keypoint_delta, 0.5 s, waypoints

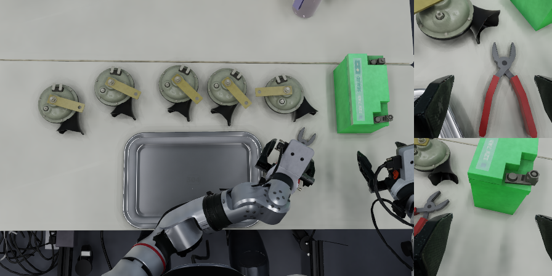R 349 798 119, -20 58 79, 97 3 23, 78. L 184 844 123, 37 65 67, 87 1 -49, 77. Camera 915, 1 98 18, 100 -1 0

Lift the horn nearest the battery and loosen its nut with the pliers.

R526496496505499502496497501 L509502496506499494501499502
